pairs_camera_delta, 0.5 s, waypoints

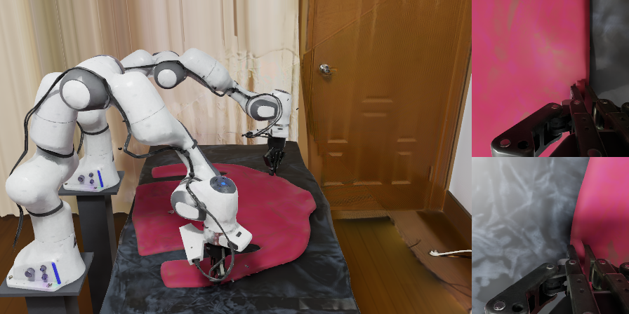R -57 358 1482, -7 85 53, -26 -52 81, 11. L 154 64 2123, -10 96 27, 68 -13 72, 9. Camera 952, 0 -91 -41

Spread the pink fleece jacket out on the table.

R: position x=-41 y=-12 z=+14 rotation rx=+0.1 ry=+5.2 rz=+1.2 grip=+19 | L: position x=+4 y=-1 z=+0 rotation rx=+0.0 ry=+0.0 rz=-0.3 grip=+21
